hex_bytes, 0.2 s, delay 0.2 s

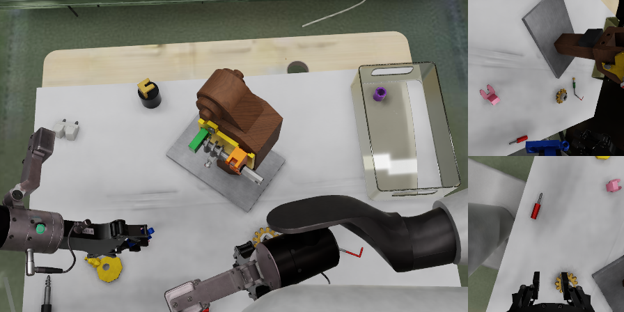R 17 835 82, -23 97 1, -37 -9 92, 29. L -154 796 128, 69 72 3, 69 -67 27, 15. Camera 964, 0 95 32, 100 0 0

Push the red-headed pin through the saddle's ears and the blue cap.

86A7B886982281389C91D8277DC7357D87F6872FFF
